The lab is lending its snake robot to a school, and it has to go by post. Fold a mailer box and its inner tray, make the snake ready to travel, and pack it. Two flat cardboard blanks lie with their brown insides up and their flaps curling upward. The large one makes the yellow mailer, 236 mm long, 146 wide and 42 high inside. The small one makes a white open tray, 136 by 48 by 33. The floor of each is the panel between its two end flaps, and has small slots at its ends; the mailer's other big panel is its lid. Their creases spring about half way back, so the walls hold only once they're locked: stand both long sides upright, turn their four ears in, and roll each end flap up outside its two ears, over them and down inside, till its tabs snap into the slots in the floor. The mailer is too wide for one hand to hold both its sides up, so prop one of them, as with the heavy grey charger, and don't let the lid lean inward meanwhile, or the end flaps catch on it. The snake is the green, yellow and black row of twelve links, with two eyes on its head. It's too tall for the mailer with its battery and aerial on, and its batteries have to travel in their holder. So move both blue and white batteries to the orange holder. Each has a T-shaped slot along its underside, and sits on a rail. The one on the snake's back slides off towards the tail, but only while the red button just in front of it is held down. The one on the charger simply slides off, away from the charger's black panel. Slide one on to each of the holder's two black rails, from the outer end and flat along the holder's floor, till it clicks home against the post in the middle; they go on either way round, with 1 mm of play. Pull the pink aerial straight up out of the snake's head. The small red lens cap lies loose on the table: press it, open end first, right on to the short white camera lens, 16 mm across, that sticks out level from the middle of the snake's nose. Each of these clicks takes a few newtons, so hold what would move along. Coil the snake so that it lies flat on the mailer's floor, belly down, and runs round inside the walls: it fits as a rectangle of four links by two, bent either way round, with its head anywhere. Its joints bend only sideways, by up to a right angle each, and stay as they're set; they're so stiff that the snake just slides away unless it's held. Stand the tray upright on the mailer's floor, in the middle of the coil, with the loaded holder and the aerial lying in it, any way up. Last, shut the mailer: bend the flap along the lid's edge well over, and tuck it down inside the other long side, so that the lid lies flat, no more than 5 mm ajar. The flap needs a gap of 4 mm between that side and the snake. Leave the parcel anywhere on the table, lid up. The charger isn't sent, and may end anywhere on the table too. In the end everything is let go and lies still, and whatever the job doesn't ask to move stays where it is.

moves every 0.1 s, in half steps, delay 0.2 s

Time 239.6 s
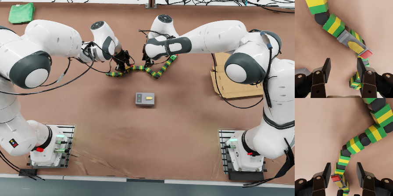C570 R493761402471595492520498402050e587639337 L467762393529595490529501596050e403620326

R452510504502522504500 L422490478502488500500
R460510508502520504500 L432492478502490498500
R466508510502518502500 L438494478502492498500
R468508508504516502500 L442494480504494498500
R472506508504514504500 L448492482504496498500
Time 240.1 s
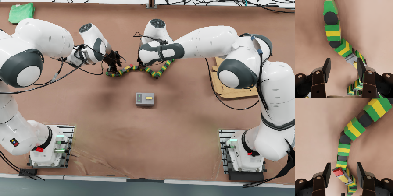C570 R485763401471595495508498400050e582642335 L456763393530595492520502598050e399617325

R476506508504512504500 L456490482504496498500
R480506508502510504500 L462488482
R482504510502510502500 L464488482502498498500
R482504510502510502500 L464488482502498498500
R480504508504510502500 L462488482
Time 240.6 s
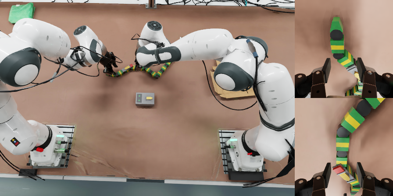C570 R481763401470595498501498400050e579644334 L449765393530595494515502599050e398617325

R484504506502506502500 L468488482504498498500
R488504506504504502500 L474486482
R492502508 L478484482
R494502510 L482482482
R494502510502504504500 L484482482
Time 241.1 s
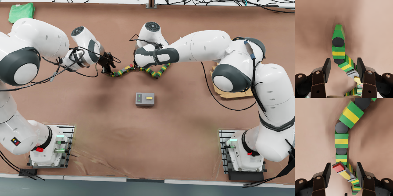C570 R479764400470596498499498400050e578645333 L447766393530595494513502599050e397616325

R494502510502504504500 L486484482
R494502508 L488488486
R496502504 L494494492
hold
L502504502
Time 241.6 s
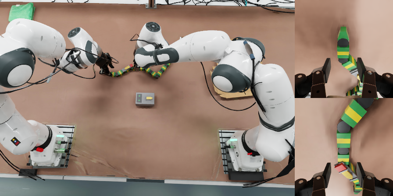C570 R479764402469595500497499400050e578645333 L445763391531595496513500599050e395614323

L502506504
L504506504
L502506504
L502506504
L502506506
L502506506
L502506506
L502506506
R502514500 L502520504
R502524498500502500500 L504530504
R502532498 L504538504
R500528500 L504530506
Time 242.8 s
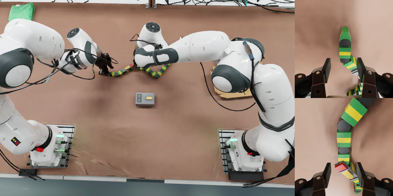C570 R478765402469595500497499400050e577646333 L444764390531595496513500599050e395614323

R500526500 L504526508
R498520500 L506520508
R496518500 L506518508
R496516500500502500500 L504520506
R494518500 L504520506
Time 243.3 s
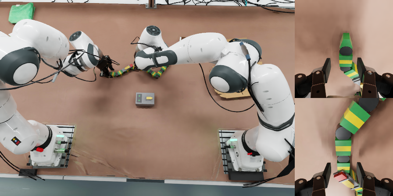C570 R479770401469595500496499400050e576648334 L444770390531595496513500599050e397617326

R494518500 L504520506
R496514500 L504514506
R496508502 L504508506
R496504502 L504502506
R496500502 L504500506
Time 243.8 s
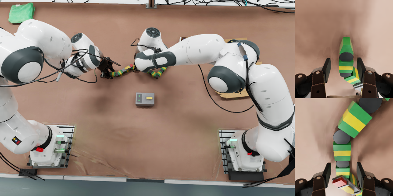C570 R479773401469595500496499400050e576650335 L444773390530595495513500599050e398619328

L504498506
L504500504
hold
hold
hold
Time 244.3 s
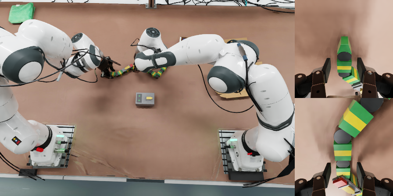C570 R479772401469595500496499400050e576650335 L445773391531595496513500599050e399619328

hold
hold
hold
R500500500500502500484 L500498500500502500460
R500500500502500500484 L500498500500502500460
R500502500502500500485 L500498500500502500460
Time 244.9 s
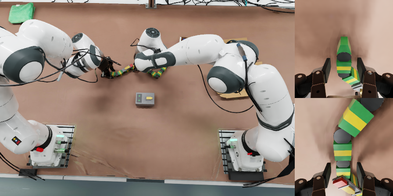C570 R478773401469595500495499400049e575650335 L445773391531595496514500599050e399619328

L498500500498502500467
R502502502 L498500498498500500475
R504502506 L498500498498500500475
R504500510 L500500500498508500475
R502500512 L500500502498516500490
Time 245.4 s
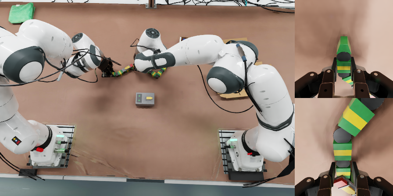C570 R478773402469595501495500400034e575650334 L445773391531595496514500599025e399619329

R500500510 L500500506500528500490
R500500506 L500500508500538500490
R500500506 L500500508500542502490
R500500506 L502500508500544502490
R500500506 L502500508500544502490
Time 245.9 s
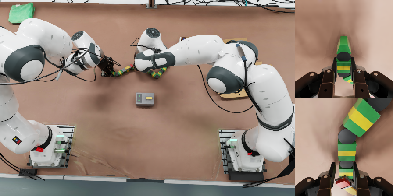C570 R479773403469595502494500400034e575651335 L445773392531595491529500596025e399620330

R500500504 L502500506500546502490
L504500504498546502490
L504500504498546502490
R502498504 L504500504498546502490
R502498504 L506500504500546502490
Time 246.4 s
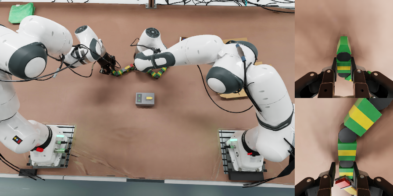C570 R478773403469595501495500400034e575651335 L446773394527595484553500585025e399622333

R504498502 L506500504500546502490
L506500502500546502490
L506500502498544502490
L506500500498542502490
L504500500498536502490
